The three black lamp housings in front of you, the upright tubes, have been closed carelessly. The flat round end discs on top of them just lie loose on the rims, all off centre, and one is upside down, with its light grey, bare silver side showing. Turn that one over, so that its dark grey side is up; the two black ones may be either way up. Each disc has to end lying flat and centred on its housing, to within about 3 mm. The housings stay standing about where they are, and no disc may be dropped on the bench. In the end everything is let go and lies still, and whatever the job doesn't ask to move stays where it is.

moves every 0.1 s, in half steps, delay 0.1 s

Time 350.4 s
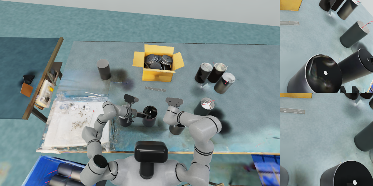C558 R566750353531590531594475477000e563638298 L520746355572567517563446444018e436731318

R436500518504482501500 L453494499491488479500
R432500521504482501500 L454494501490488477500
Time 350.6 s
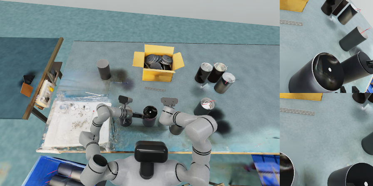C558 R557750355528590534596476484000e559639299 L513746355577561519561438450018e431736312

R432498521504484501500 L454496501490486477500
R434498519502484500500 L453498499488486478500
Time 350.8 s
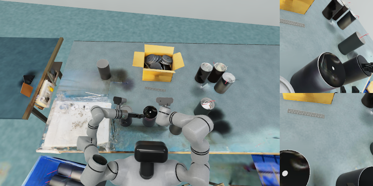C558 R550750358525589538597477489000e556640299 L508745355581555521558432455018e428739307

R436500520502484500500 L453498499488488478500
R436500520504484499500 L453498499490486477500
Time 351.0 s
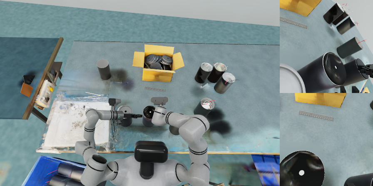C558 R542749360522589540597478495000e553641300 L503745356584550523555426460018e426742302

R436502518504484499500 L453500499490486477500
R434500519504482499500 L454502501490486477500
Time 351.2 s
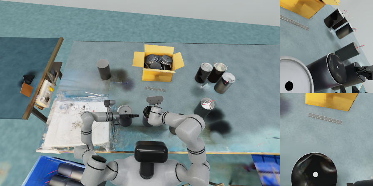C558 R535750362519589542598479501000e550643300 L498745356586544526551421465018e425744297

R434500521504482501500 L454502501488486478500
R434498521504484501500 L455502499488486478500
